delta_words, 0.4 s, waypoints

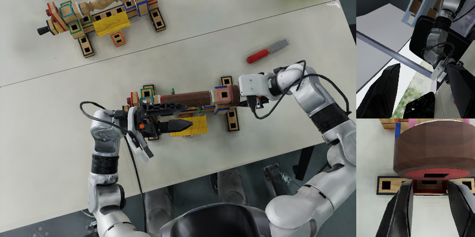R 155 757 184, -64 76 -7, -11 -1 99, 31. L 13 588 101, 97 -22 7, 23 88 -42, 49. Camera 834, 0 99 17, 100 0 0

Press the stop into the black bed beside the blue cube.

R down 6 away 1 ccw 4 close 31 L open 1
